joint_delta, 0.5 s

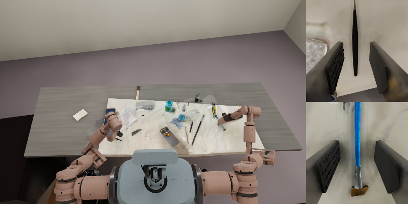R joints -64 50 95 -83 44 101 -21, 519 -533 -3, 24 11 -97, 26 -97 -5, 41. L joints -121 -90 136 -108 -23 130 58, 415 277 42, 4 8 -100, -90 43 0, 31. Camera -172 2 1315, 57 0 -82, -3 -100 -2

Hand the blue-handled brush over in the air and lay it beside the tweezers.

R500500501502502498495459 L502505497497500497502502
